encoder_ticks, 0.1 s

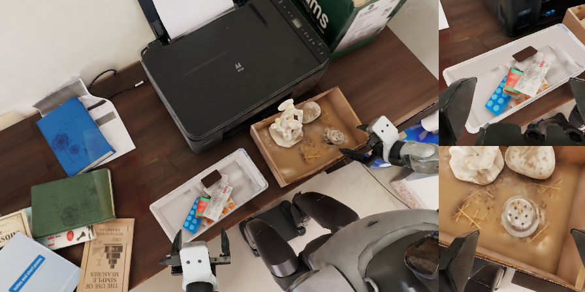R joints 20 -82 6 -41 78 22 -18, 217 -184 83, 65 27 -71, 38 -93 0, 81. L joints 17 41 71 -47 -17 74 -80, 168 275 180, 76 -32 -57, -37 -93 3, 81. Camera 165 225 763, 26 -11 -96, -42 -91 -1
2271,1114,2111,1586,2934,2295,1844,81,2240,2511,2851,1513,1859,2895,1133,81

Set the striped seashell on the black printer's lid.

2265,1114,2112,1585,2936,2296,1844,81,2240,2511,2851,1513,1859,2895,1133,81
